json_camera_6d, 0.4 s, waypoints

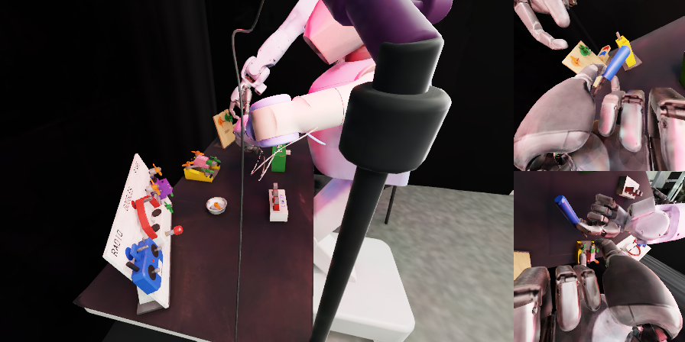R -69 -257 1051, 18 98 11, 81 -8 -58, 33, tips -53 -67 200, -48 -108 200, -28 -75 101, -8 -76 93, 11 -84 84. L -44 -171 1083, 9 -57 82, 22 81 54, 20, tips -46 81 193, -45 110 193, -28 79 96, -7 80 91, 13 87 82. Camera 597, 0 -83 -55
{"right": {"position": [-0.069, -0.257, 1.051], "rotation": [0.560, -0.194, 0.805, 0.809, -0.080, -0.582], "gripper": 0.033, "thumb": [-0.053, -0.067, 0.200], "index": [-0.048, -0.108, 0.200], "middle": [-0.028, -0.075, 0.101], "ring": [-0.008, -0.076, 0.093], "little": [0.011, -0.084, 0.084]}, "left": {"position": [-0.044, -0.171, 1.083], "rotation": [0.971, -0.131, -0.199, 0.221, 0.810, 0.543], "gripper": 0.020, "thumb": [-0.046, 0.081, 0.193], "index": [-0.045, 0.110, 0.193], "middle": [-0.028, 0.079, 0.096], "ring": [-0.007, 0.080, 0.091], "little": [0.013, 0.087, 0.082]}}

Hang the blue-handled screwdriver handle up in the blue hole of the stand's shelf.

{"right": {"position": [-0.073, -0.269, 1.067], "rotation": [0.559, -0.047, 0.828, 0.829, 0.020, -0.559], "gripper": 0.036, "thumb": [-0.053, -0.067, 0.200], "index": [-0.049, -0.109, 0.200], "middle": [-0.028, -0.074, 0.101], "ring": [-0.008, -0.076, 0.093], "little": [0.011, -0.084, 0.084]}, "left": {"position": [-0.062, -0.180, 1.086], "rotation": [0.908, -0.342, -0.243, 0.415, 0.645, 0.642], "gripper": 0.004, "thumb": [-0.046, 0.081, 0.193], "index": [-0.045, 0.110, 0.193], "middle": [-0.028, 0.079, 0.096], "ring": [-0.007, 0.080, 0.091], "little": [0.013, 0.087, 0.082]}}
